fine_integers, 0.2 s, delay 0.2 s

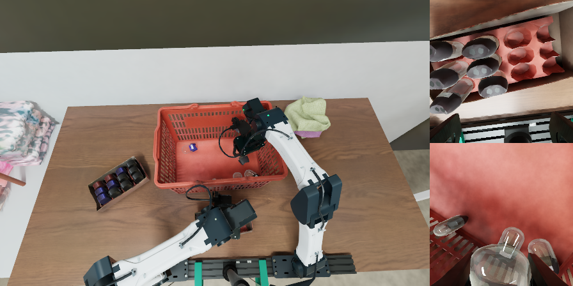R 395 -50 168, 2 34 -94, 44 -85 -29, 40. L 130 28 154, 13 -9 -99, -8 -99 8, 67. Camera 46 59 916, 46 -2 -89, -3 -100 0
39457,-5012,16836,-27365,-6332,-1335,4036,12952,2785,15395,30474,-1151,2024,6741

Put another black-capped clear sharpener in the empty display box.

37235,-4029,25914,-25050,2930,106,3543,16372,2556,23766,27614,-8800,8700,8832
